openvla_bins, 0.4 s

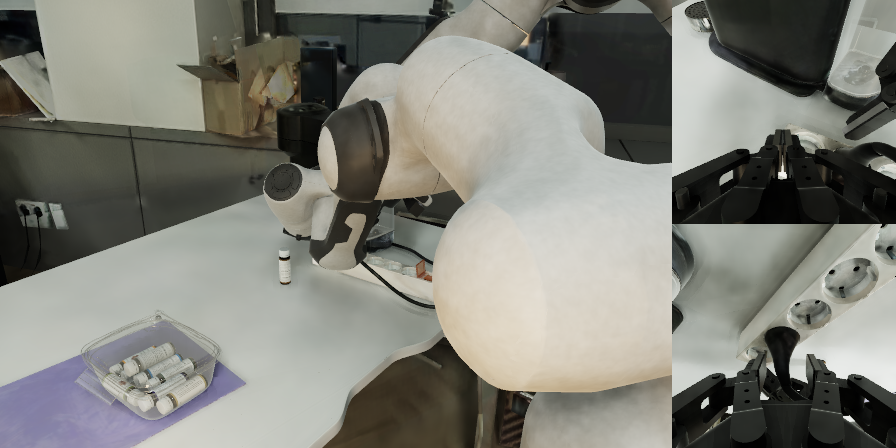R 25 23 1196, -62 74 27, 3 37 -93, 36. L -41 34 1227, 15 32 94, 98 7 -18, 2. Camera 555, 0 -93 -38

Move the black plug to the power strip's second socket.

128 128 128 129 130 129 1 128 131 128 128 128 128 5
